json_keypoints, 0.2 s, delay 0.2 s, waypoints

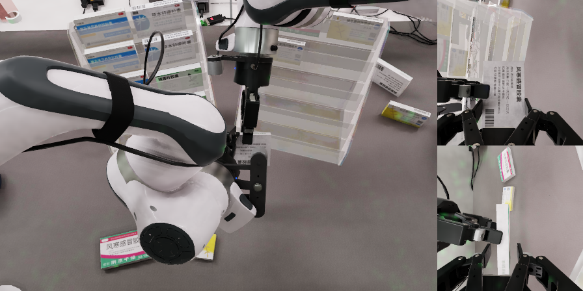R 349 -39 218, -65 9 -76, 76 -1 -65, 50. L 325 -13 199, 74 -26 -62, -65 1 -76, 75. Camera -23 2 799, 52 3 -86, 0 -100 -4
{"right": {"points": [426.7, -50.1, 309.4, 322.5, -39.3, 241.1, 375.7, -39.7, 195.8]}, "left": {"points": [236.9, 18.0, 273.8, 294.6, -12.9, 162.6, 355.8, -13.6, 235.0]}}

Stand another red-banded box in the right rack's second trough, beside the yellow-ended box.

{"right": {"points": [426.4, -49.9, 309.9, 335.0, -39.2, 230.6, 364.0, -39.7, 206.1]}, "left": {"points": [236.8, 17.5, 274.2, 295.1, -13.9, 163.5, 355.8, -14.3, 236.0]}}
